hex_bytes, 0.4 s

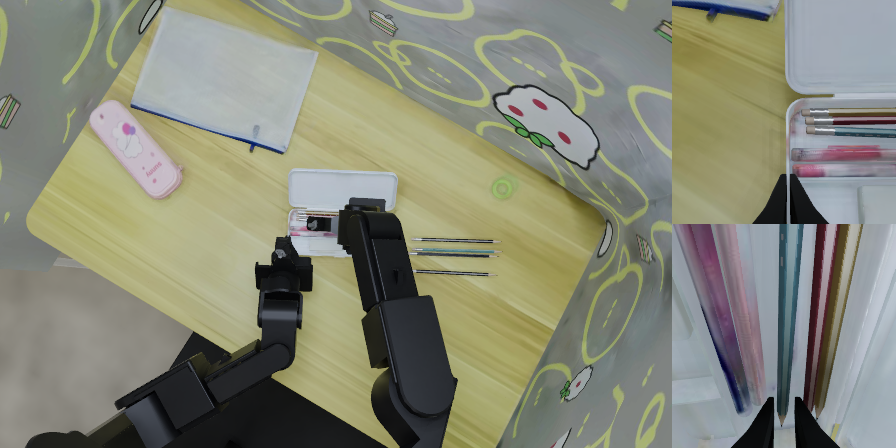R 74 1262 123, 25 96 11, 6 -13 99, 12. L -90 1254 92, 2 60 80, 100 2 -4, 2. Camera 1278, 0 99 10, 100 0 0

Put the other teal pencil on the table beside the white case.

8067F380B7FD80F80BFFF800800800800800800FFF
